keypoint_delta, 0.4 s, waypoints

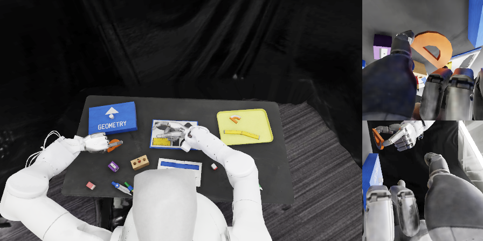R -122 1014 407, -91 -12 -40, 39 -56 -73, 62, tips -53 -62 202, -51 -134 201, -22 -77 99, -3 -78 93, 16 -85 82. L -365 1074 369, 22 91 35, 83 -37 41, 80, tips -59 50 200, -63 145 198, -28 75 100, -8 77 94, 9 86 86. Camera 1154, 0 90 43, 100 0 0

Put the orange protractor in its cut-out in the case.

R497503495498491502507485498t500499500m500500500 L548489494533432530606485513t500500500r500500500l500500500
